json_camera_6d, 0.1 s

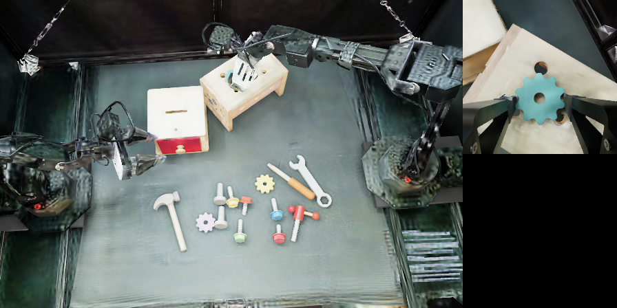R 12 -205 1035, -38 19 91, 36 -87 33, 48. L -181 -15 955, 90 -12 43, -38 -72 58, 64. Camera 1029, 0 -37 -93
{"right": {"position": [0.012, -0.205, 1.035], "rotation": [-0.852, -0.455, -0.260, 0.365, -0.871, 0.330], "gripper": 0.048}, "left": {"position": [-0.181, -0.015, 0.955], "rotation": [-0.234, 0.686, 0.689, -0.378, -0.717, 0.585], "gripper": 0.064}}

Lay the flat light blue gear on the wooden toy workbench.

{"right": {"position": [0.011, -0.203, 1.037], "rotation": [-0.850, -0.457, -0.263, 0.365, -0.870, 0.332], "gripper": 0.030}, "left": {"position": [-0.181, -0.015, 0.954], "rotation": [-0.234, 0.685, 0.690, -0.378, -0.718, 0.585], "gripper": 0.064}}
